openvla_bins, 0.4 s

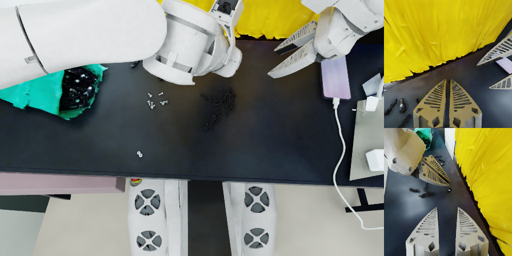R 200 -155 568, -41 19 89, 33 -88 34, 59. L 87 -177 601, 30 -22 93, 88 44 -18, 11. Camera 549, -1 -37 -93

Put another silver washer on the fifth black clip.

128 128 128 128 128 128 127 104 131 113 121 124 129 149
